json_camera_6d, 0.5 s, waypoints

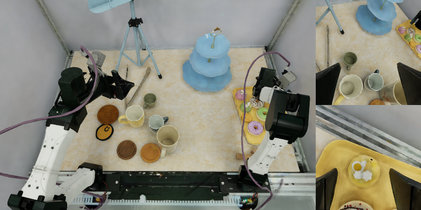R 561 -50 1050, 79 -5 61, 43 76 -48, 79. L -125 -83 771, 63 -53 56, 75 26 -60, 89. Camera 950, -4 -49 -87
{"right": {"position": [0.561, -0.050, 1.050], "rotation": [0.444, -0.642, -0.625, 0.429, 0.765, -0.481], "gripper": 0.079}, "left": {"position": [-0.125, -0.083, 0.771], "rotation": [-0.173, -0.804, -0.569, 0.753, 0.265, -0.602], "gripper": 0.089}}

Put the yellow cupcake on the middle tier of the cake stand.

{"right": {"position": [0.564, -0.040, 1.067], "rotation": [0.434, -0.622, -0.652, 0.405, 0.781, -0.476], "gripper": 0.078}, "left": {"position": [-0.125, -0.083, 0.771], "rotation": [-0.172, -0.804, -0.570, 0.753, 0.265, -0.602], "gripper": 0.089}}
